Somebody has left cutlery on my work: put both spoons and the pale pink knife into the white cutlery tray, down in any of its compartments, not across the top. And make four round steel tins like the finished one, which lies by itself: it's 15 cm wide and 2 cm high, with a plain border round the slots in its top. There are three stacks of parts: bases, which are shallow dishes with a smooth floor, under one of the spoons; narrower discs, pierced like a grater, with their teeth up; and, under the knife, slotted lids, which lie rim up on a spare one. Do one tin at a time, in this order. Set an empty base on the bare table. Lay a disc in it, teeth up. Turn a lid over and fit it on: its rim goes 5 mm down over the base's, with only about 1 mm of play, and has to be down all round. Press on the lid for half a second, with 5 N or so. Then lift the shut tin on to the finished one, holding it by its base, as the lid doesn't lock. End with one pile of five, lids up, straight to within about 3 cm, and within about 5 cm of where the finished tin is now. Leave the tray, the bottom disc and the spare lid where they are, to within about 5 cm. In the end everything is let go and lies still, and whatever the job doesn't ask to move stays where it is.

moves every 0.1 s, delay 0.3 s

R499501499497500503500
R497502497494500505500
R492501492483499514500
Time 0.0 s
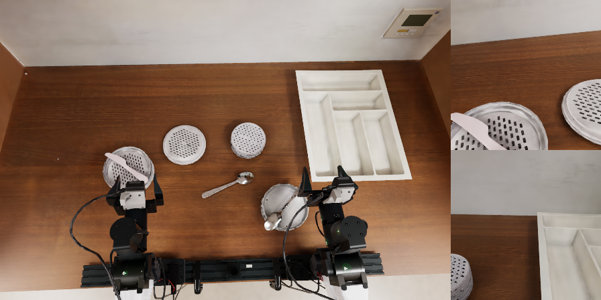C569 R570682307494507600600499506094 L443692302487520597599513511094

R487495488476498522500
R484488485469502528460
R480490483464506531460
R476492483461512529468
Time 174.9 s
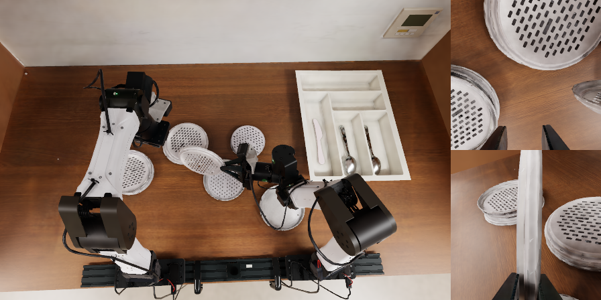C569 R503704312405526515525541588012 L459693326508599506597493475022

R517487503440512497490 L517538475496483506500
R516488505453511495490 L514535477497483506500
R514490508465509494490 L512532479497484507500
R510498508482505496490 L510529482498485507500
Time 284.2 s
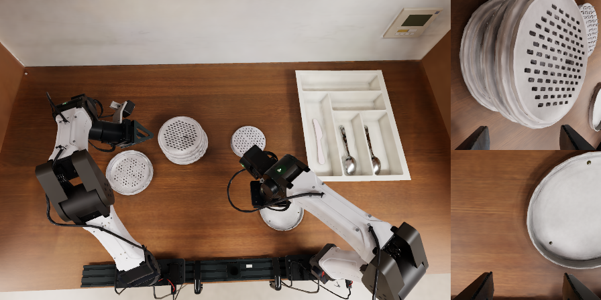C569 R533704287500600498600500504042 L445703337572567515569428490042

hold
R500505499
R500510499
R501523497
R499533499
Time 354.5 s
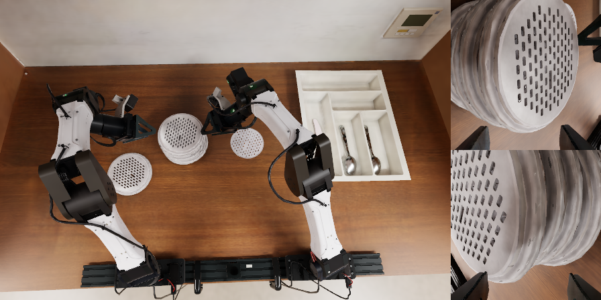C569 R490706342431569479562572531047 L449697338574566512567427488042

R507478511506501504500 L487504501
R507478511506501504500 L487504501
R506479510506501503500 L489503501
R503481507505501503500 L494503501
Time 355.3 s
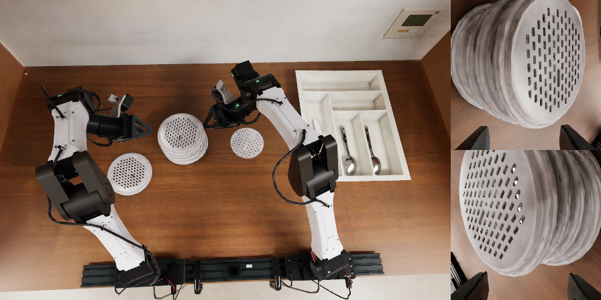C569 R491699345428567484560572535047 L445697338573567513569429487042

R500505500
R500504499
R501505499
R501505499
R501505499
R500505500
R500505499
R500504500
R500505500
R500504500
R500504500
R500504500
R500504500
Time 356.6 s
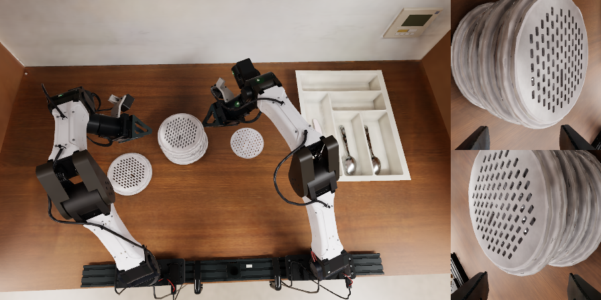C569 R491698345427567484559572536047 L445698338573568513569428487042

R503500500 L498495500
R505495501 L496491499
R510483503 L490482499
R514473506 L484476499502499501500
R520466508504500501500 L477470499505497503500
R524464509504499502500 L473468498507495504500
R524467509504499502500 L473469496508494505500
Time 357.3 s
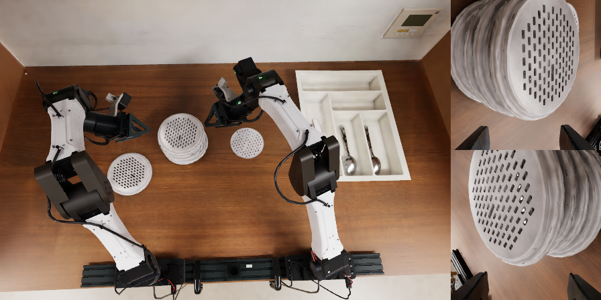C569 R494694344429568482561572532047 L443692337573567512568427490042

R522471510505499503500 L475468495509493505500
R516480508505498502500 L482469495509495505500
R511485505504498502500 L488469495509496506500
R504493504504498502500 L495475497508498505500
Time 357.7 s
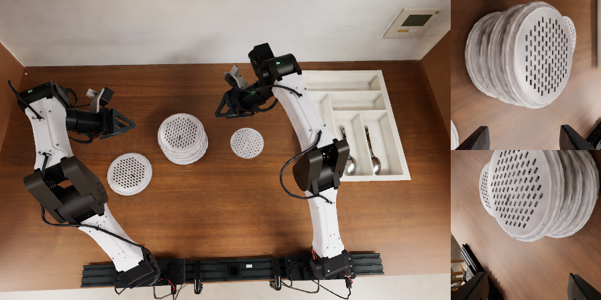C569 R503683347428568484561572532047 L434686337571568521570429492042

R501497502503498502500 L499481497506499504500
R499498501 L501485498504500503500
L501486498504500503500
L500487498504500503500
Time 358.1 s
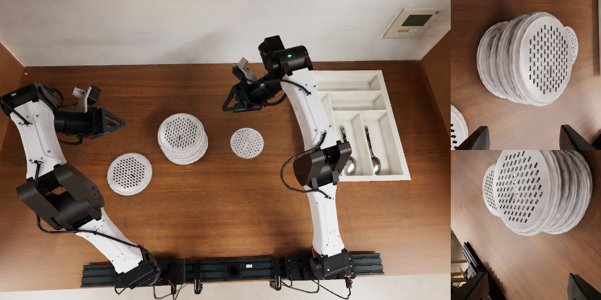C569 R506679348428567485560572534047 L430681337568568526572431492042

L501487498504500503500
L501488498503500502500
L501492498
L500497499
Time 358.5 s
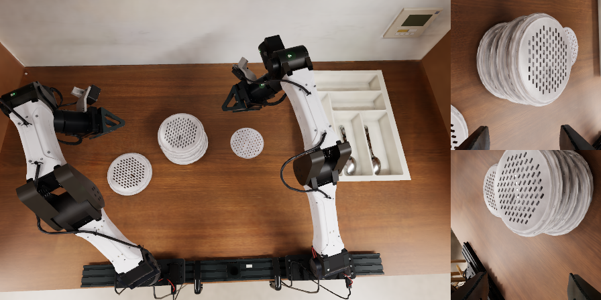C569 R506679348427567485559572535047 L431680336568569527572432491042

hold
hold
hold
hold
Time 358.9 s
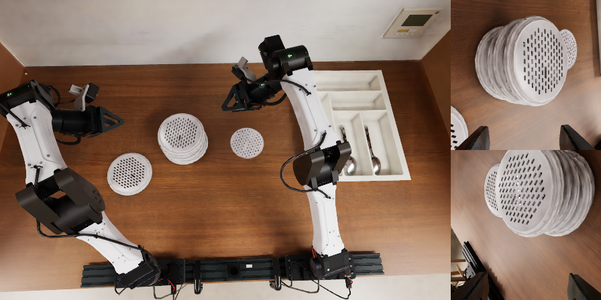C569 R506679348427567485559572536047 L431678336567569528573433489042

hold
hold
hold
hold
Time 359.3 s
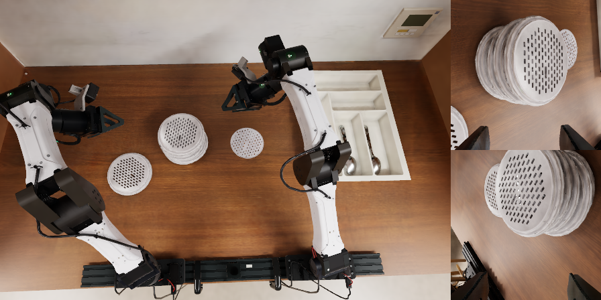C569 R506679348427567485559572536047 L431678336567569528573433489042

hold
hold
hold
hold
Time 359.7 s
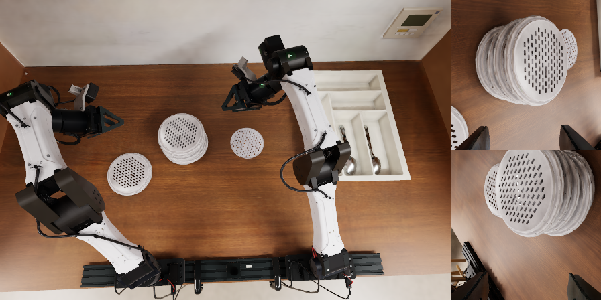C569 R506679348427567485559572536047 L431678336567569528573433489042

hold
hold
hold
hold
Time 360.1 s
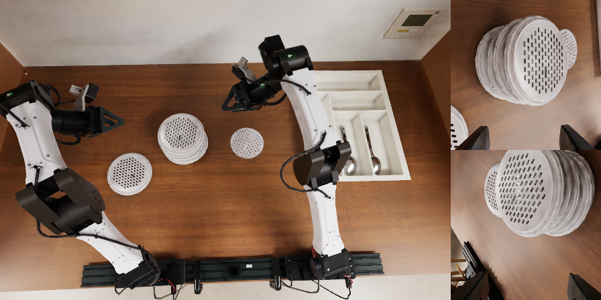C569 R506679348427567485559572536047 L431678336567569528573433490042

done
